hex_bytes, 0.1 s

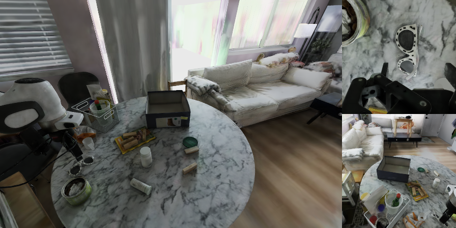R -421 502 405, 0 100 -1, -81 0 59, 88. Camera 582, 0 57 82, 100 0 0

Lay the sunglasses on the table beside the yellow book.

80080080080080080009E
